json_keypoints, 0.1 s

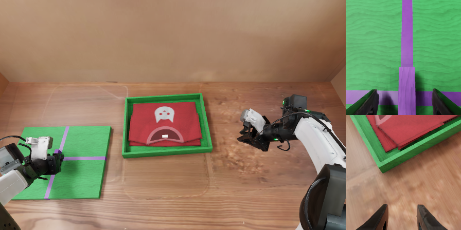R 405 -242 128, 29 60 -75, 89 -45 -1, 26. L 362 448 42, 65 2 -76, 3 -100 0, 51. Camera 62 5 783, 55 0 -83, -1 -100 0
{"right": {"points": [369.3, -313.5, 218.0, 383.9, -231.4, 128.6, 425.3, -252.4, 128.1]}, "left": {"points": [284.4, 445.8, 133.7, 363.0, 412.7, 42.2, 361.1, 483.5, 42.3]}}

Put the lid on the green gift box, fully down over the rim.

{"right": {"points": [369.4, -313.5, 218.0, 383.9, -231.4, 128.6, 425.4, -252.4, 128.2]}, "left": {"points": [284.4, 446.0, 133.6, 363.0, 414.3, 42.0, 361.1, 482.4, 42.2]}}
